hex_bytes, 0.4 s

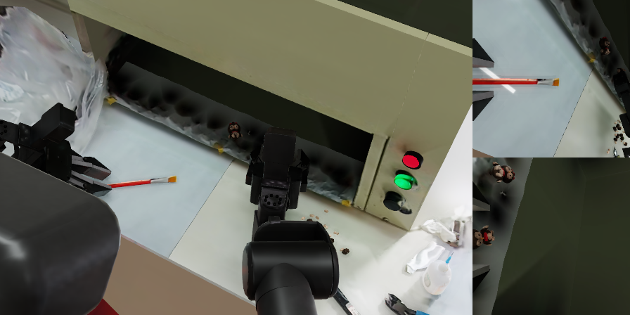R 77 918 617, 13 43 89, 99 0 -15, 58. L -236 937 575, 71 70 11, 14 1 -99, 26. Camera 956, 0 83 56, 100 0 0

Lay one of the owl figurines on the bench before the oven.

7F27FD88E8058017FF735800800800800800800BF1
